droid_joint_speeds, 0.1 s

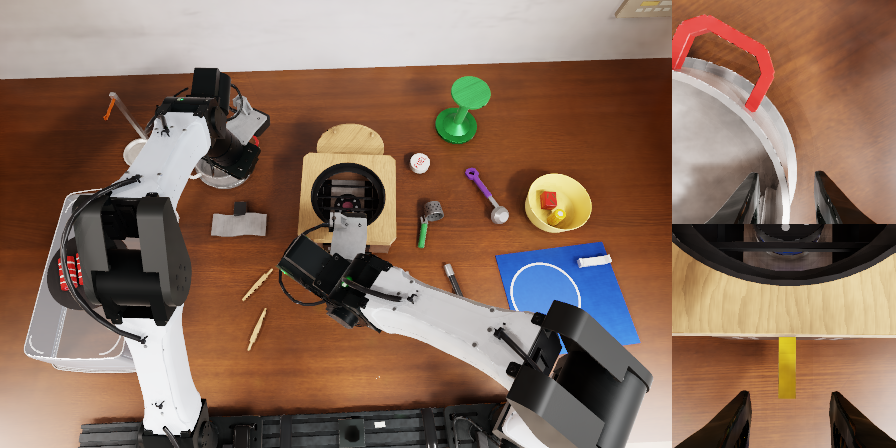R joints 53 101 62 -35 25 55, 275 -2 68, 49 -4 -87, -8 -100 1, 40. L joints -4 130 105 -51 6 25, 492 192 49, 21 -14 -97, -51 -86 1, 27. Camera 67 26 796, 36 -1 -93, -4 -100 0

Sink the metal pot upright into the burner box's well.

[0.01, 0.01, 0.02, -0.04, -0.02, 0.05, 0.59, 0.00, 0.00, 0.00, 0.00, 0.00, 0.00, 0.76]
